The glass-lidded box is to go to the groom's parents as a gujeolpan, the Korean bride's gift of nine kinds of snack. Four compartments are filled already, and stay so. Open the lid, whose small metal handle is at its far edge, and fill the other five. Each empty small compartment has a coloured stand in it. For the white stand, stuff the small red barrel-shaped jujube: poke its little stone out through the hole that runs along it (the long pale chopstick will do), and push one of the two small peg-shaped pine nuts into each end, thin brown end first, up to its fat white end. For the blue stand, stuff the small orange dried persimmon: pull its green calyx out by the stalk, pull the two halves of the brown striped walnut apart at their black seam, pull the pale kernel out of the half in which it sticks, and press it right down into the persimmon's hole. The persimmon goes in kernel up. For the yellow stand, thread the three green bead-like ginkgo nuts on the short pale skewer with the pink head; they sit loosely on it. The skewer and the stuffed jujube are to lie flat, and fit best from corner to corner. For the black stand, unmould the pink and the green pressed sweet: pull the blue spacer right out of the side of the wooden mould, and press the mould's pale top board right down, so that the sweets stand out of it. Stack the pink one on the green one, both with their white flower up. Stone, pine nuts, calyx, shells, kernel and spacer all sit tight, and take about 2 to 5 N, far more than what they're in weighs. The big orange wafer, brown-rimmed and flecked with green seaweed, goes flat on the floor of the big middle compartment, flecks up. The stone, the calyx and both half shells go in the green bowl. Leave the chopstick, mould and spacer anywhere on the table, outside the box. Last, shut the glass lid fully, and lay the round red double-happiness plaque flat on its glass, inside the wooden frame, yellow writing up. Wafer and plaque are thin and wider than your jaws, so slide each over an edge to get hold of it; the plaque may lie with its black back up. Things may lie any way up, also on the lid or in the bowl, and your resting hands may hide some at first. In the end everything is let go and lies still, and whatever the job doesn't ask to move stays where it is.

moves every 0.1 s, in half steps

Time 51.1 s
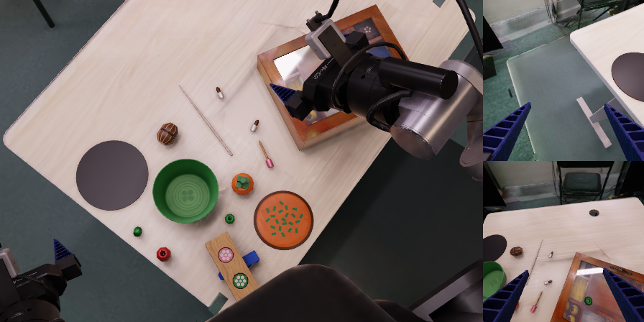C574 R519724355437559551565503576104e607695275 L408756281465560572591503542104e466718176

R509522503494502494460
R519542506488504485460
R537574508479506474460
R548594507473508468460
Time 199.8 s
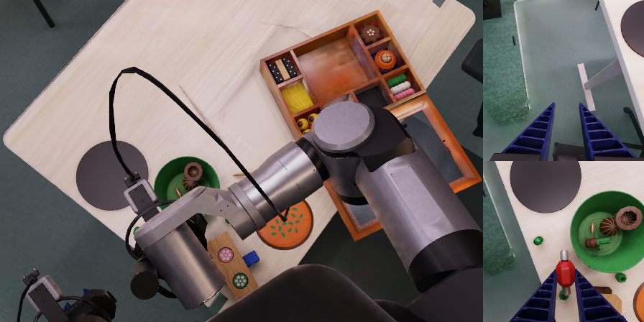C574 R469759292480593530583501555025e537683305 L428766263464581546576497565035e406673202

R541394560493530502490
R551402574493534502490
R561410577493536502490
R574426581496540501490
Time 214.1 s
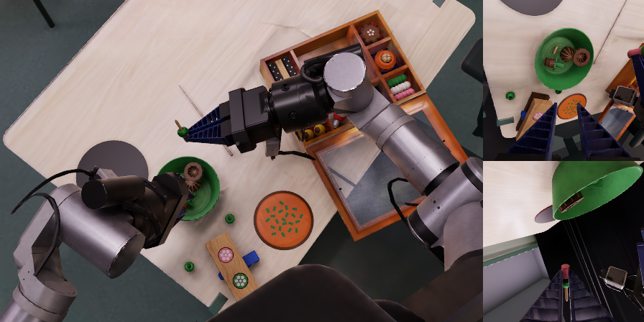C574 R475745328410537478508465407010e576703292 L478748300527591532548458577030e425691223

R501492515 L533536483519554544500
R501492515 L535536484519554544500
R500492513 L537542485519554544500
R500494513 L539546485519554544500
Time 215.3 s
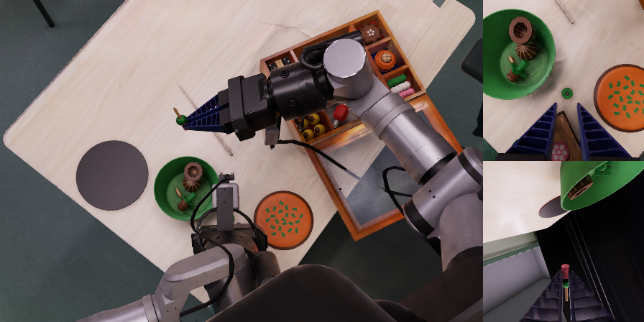C574 R475743332410537479508465407010e574701294 L495769296497586550600501506030e441696233

hold
hold
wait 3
L498510506
L498518512
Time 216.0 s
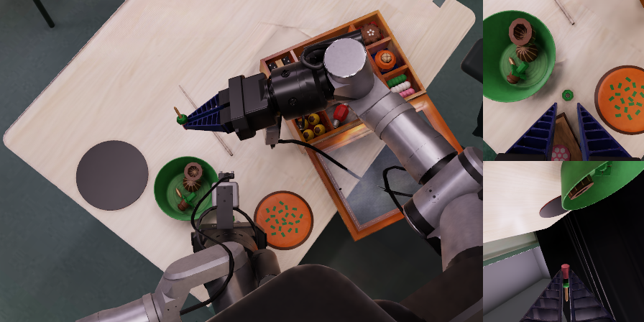C574 R475743333410537479508465407010e574701294 L495769297496586550600501506030e441696233

L501520511500502500500
L500516506
L501514504
L501514504
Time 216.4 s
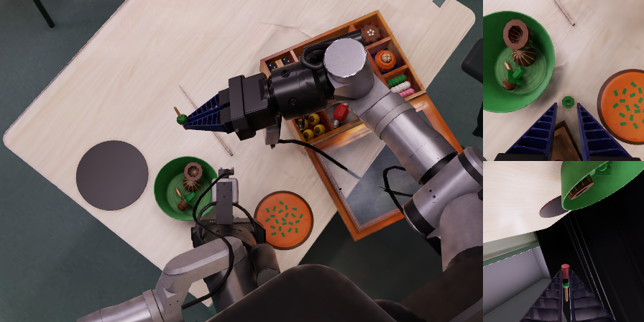C574 R475743333410537479508465407010e574701294 L495772299497586551600501505030e442696234

L501514503
L499514502
L501514503
L502510501498500499471
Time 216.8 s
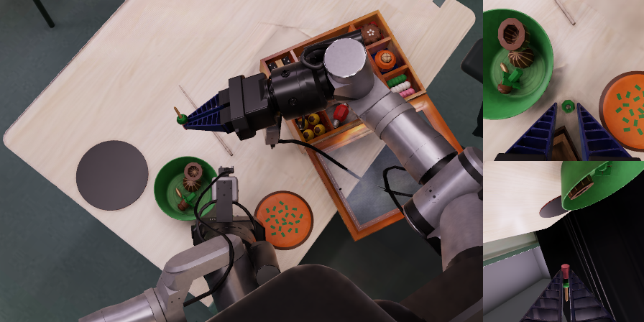C574 R475743333410537479508465407010e574701294 L494774300497586550600501505024e443696234

L503506499498500499471
L503502499501500498483
L501502498500502500484
L499502496500500500484
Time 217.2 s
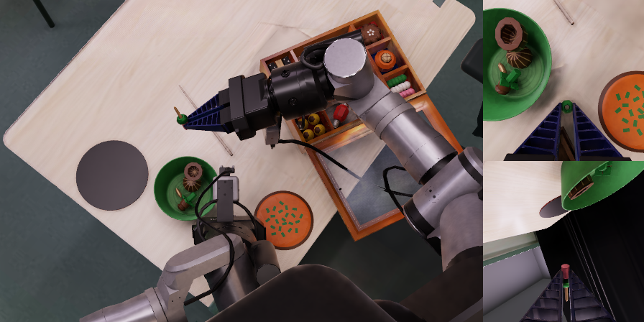C574 R475743333410537479508465407010e574701294 L495774300497586550600501505017e443696234

hold
hold
hold
hold
R501506490503496499491 L499478497
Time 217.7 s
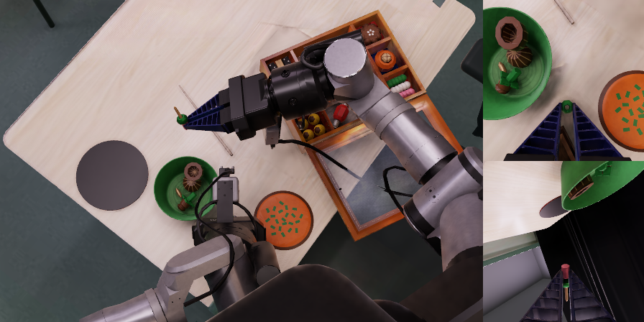C574 R475743332410537479508466406010e574701294 L495774299497587550600501505017e442696234

R505512478504494499491 L499454496
R510520463505490497491 L494420506497498495490
R513524454506486496491 L484402510495494490490
R516528444508482494491 L469382523494488485490
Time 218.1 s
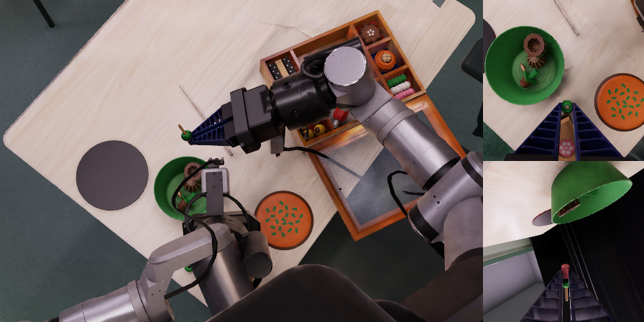C574 R477746327412539474513468406010e576702293 L492762299498588547600498508017e438692235

R519532437511480493491 L463374524492486480490
R519536430511478493491 L448372536493484470490
R519536430510478495491 L441380539494482462490e447470476
R518530441508482496491 L434432546501482458490e453502451
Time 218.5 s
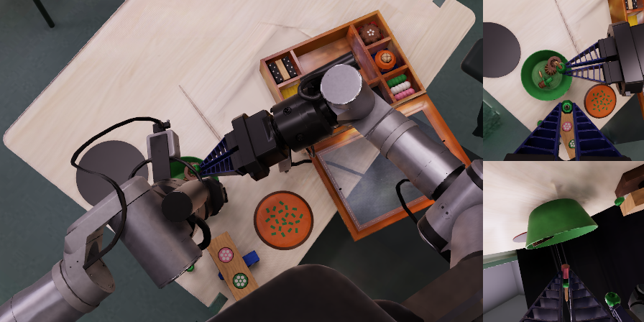C574 R481754312418545464526474407010e579703290 L482736305515590541595475520017e427683233

R515526448508484496491 L435486544505484453490
R511520461508488496491 L466530520502490473490
R508516469505490497491 L499542508501494492490
R503508484503494499491 L520528498
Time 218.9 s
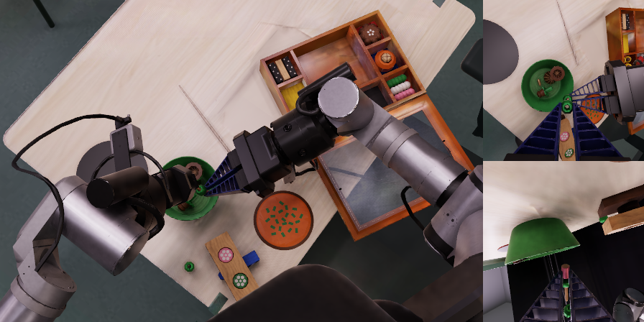C574 R484757306422549460533477408010e581704288 L477741308527586543588460525017e423687225

R501502492 L506508500
L501498504
L501498504
L503498503
L503496503
L503496503
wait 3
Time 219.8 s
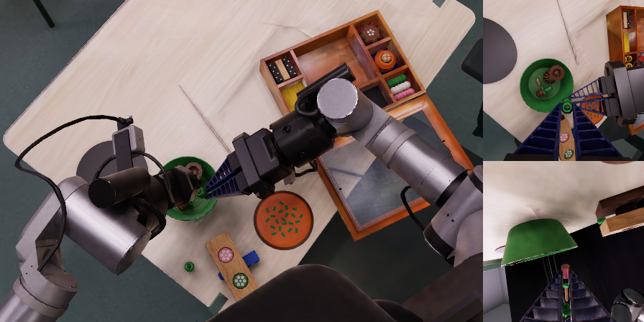C574 R484757305423549459534477409010e581704288 L477741308527586543588460525017e424688225

hold
L502504501
L503510499499500497490
L501510496
L499508496
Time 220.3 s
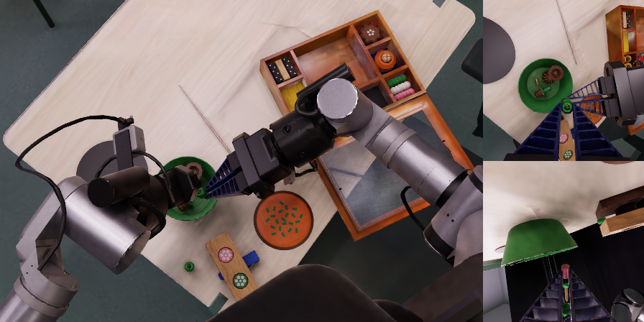C574 R484757305423549459534477409010e581704288 L478742309528586543588459525017e424688225

L503510497
L505516497
L506520496
L506518496
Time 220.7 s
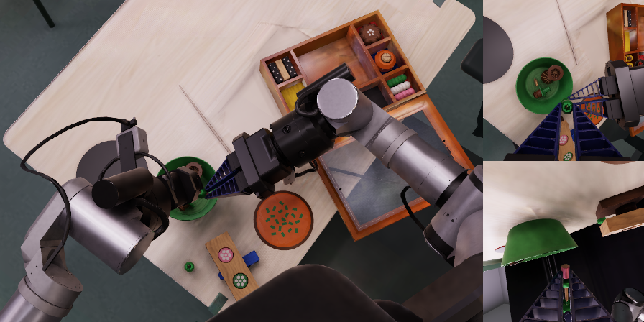C574 R484758305423549459534477409010e581704288 L478744309528586543588459524017e425689225

L506516496
L506516496
R496496499 L506518494
R496494499 L506520494
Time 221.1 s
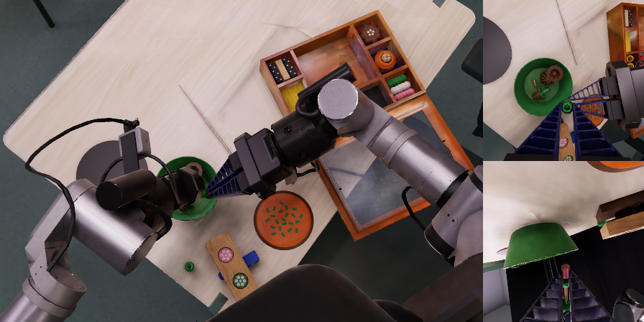C574 R484759305423550460533477408010e581704288 L479745309528586544588459524017e425690225

R494494498 L507520492
R494492498 L507518492
R492490497 L506516489
R492488497 L506514489
R492488497 L504514489
R492488497 L504514489
R492488497 L504514489
R492488497 L504514489
R492488497 L504514489
R492488497 L504514489
R492488497 L504512489
R492488497 L504512489
R492488497 L504514489
R492488497 L504514489
R492488499 L499504489
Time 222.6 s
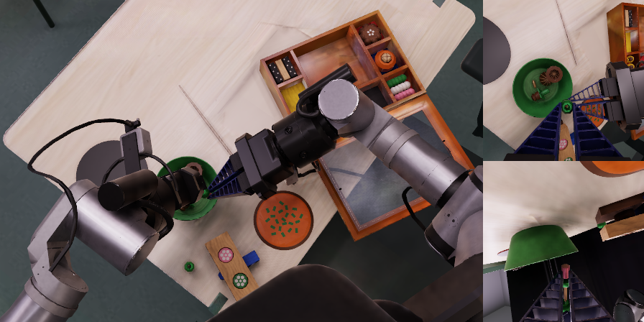C574 R485759305423550460533477408010e581704288 L479746309528585544588459524017e426690225

R492488499 L493494489
R492490499 L488484492
R505508504 L485474501
R506510502 L489484501
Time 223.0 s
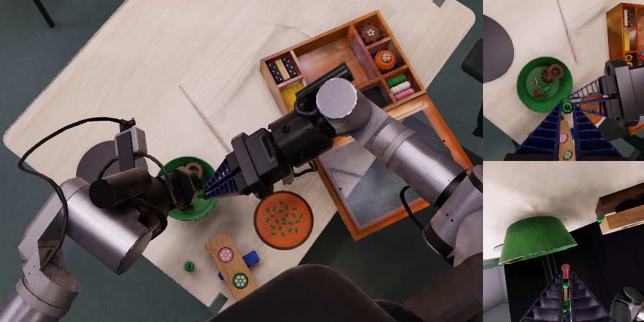C574 R483757305423548459534477409010e581704288 L478743308528586543588459525017e424688225

R503506503 L494496500
R504504501 L497502497
L497502497
L497502497
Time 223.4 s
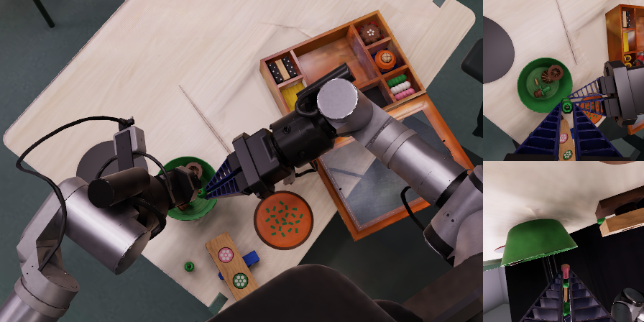C574 R484757305423549459534477409010e581704288 L478742308528586543588459525017e424688225

L496502499
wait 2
L498502499496502499490
L499504502494504500490
L501500504
L504498501
